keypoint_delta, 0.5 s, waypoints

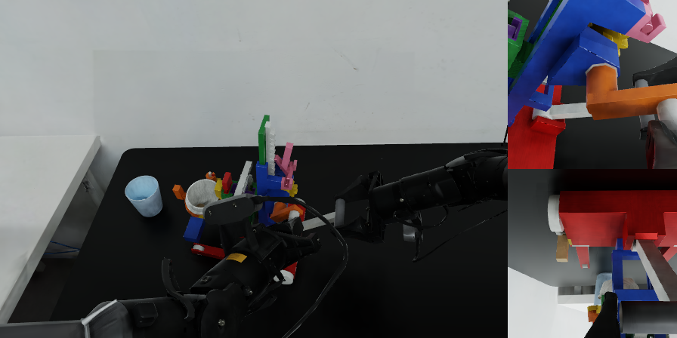R 141 499 338, -74 64 19, -24 0 -97, 68. L 39 416 264, 50 42 75, 80 -56 -22, 15. Camera 635, -3 73 68, 100 4 0

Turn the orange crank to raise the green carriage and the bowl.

R503502500492502462511502542 L514539494496517493502510490
